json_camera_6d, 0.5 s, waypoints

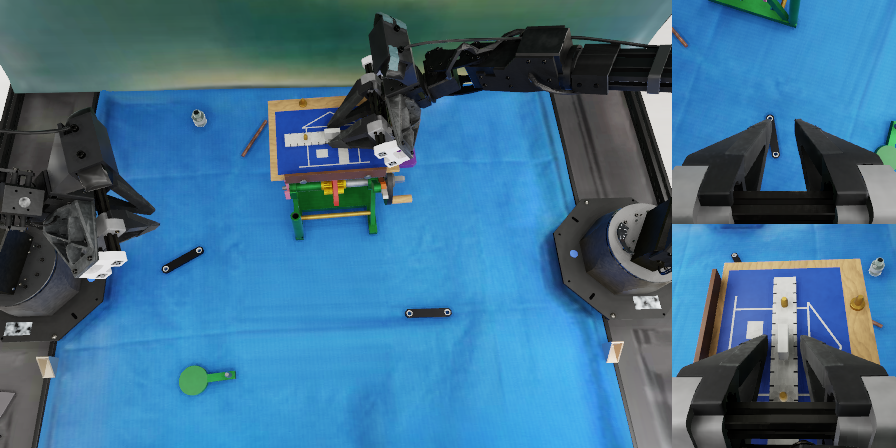R 2 -130 658, -85 27 45, -9 -92 38, 24. L -237 -10 587, 53 9 84, 38 86 -33, 17. Camera 771, 0 -36 -93
{"right": {"position": [0.002, -0.130, 0.658], "rotation": [-0.517, -0.286, -0.807, -0.088, -0.920, 0.383], "gripper": 0.024}, "left": {"position": [-0.237, -0.010, 0.587], "rotation": [0.756, -0.500, -0.423, 0.383, 0.862, -0.334], "gripper": 0.017}}

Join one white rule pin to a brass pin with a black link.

{"right": {"position": [0.037, -0.142, 0.612], "rotation": [-0.523, -0.270, -0.809, -0.116, -0.918, 0.381], "gripper": 0.025}, "left": {"position": [-0.233, 0.008, 0.641], "rotation": [0.838, -0.489, -0.240, 0.410, 0.856, -0.314], "gripper": 0.021}}
